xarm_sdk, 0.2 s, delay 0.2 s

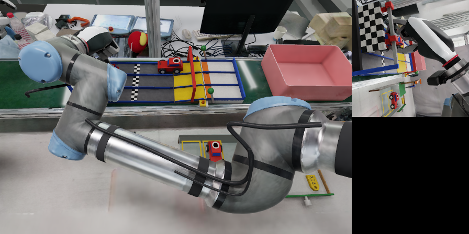R 741 172 289, 0 0 -100, 100 -2 0, 38, tips -20 112 195, -18 165 196, -17 126 121, -38 126 106, -58 118 91. L 772 412 476, 5 -99 15, 100 5 0, 54, tips 6 101 198, 2 169 198, 8 123 121, 30 123 107, 51 116 93. Camera 183 -26 823, 52 -8 -85, -7 -100 5
right.set_servo_cartesian([740.6, 172.2, 288.7, 180.0, -0.1, 88.8])
right.set_gripper_position(334)
right.move_thumb(-20.0, 112.1, 195.3)
right.move_index(-18.2, 164.6, 196.5)
right.move_middle(-16.7, 126.0, 121.3)
right.move_ring(-38.1, 125.6, 106.4)
right.move_little(-58.3, 118.4, 90.7)
left.set_servo_cartesian([771.6, 411.9, 476.2, -1.6, 81.1, -88.8])
left.set_gripper_position(482)
left.move_thumb(6.1, 101.2, 197.6)
left.move_index(2.3, 169.4, 198.4)
left.move_middle(7.5, 123.5, 120.7)
left.move_ring(29.9, 123.1, 107.2)
left.move_little(51.0, 116.0, 92.8)

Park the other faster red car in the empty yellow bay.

right.set_servo_cartesian([687.2, 103.1, 330.8, 179.9, 0.2, 105.8])
right.set_gripper_position(0)
right.move_index(-18.2, 164.5, 196.4)
right.move_middle(-16.6, 126.1, 121.2)
right.move_ring(-38.1, 125.6, 106.3)
left.set_servo_cartesian([771.7, 411.9, 476.3, -1.2, 81.1, -88.4])
left.set_gripper_position(518)
left.move_thumb(6.2, 101.9, 197.4)
left.move_index(2.4, 169.0, 198.3)
left.move_ring(29.8, 123.1, 107.1)
